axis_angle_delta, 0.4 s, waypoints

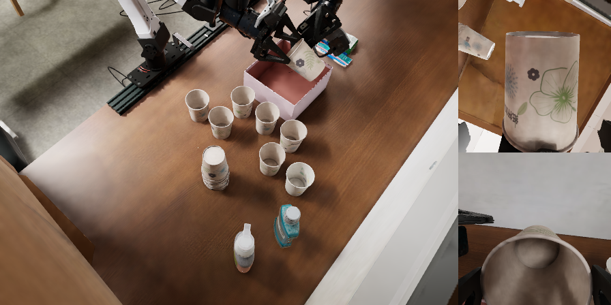R 394 -118 269, 96 17 -24, 18 -98 1, 71. L 405 -71 250, 23 -97 -2, 45 9 89, 92. Camera 665 -661 871, -30 35 -89, 76 65 0

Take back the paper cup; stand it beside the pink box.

right position: -1.0 -3.1 -0.6; rotation: -0.22 0.76 0.62 5.2; gripper: 6.5
left position: 0.0 0.0 0.0; gripper: 9.2
